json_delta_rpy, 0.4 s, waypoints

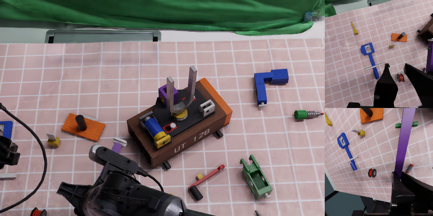R 227 156 77, 19 33 -92, -28 -88 -38, 17. L 312 318 161, 44 -14 -89, -27 -96 1, 40. Camera -1 14 861, 49 1 -87, 3 -100 0

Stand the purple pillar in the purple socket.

{"right": {"position": {"x": -5.9, "y": -69.9, "z": -10.6}, "rotation": {"roll": 6.9, "pitch": -21.3, "yaw": 17.9}, "grip": 0.00}, "left": {"position": {"x": 33.1, "y": -134.3, "z": 67.3}, "rotation": {"roll": -11.2, "pitch": -6.9, "yaw": -25.8}}}
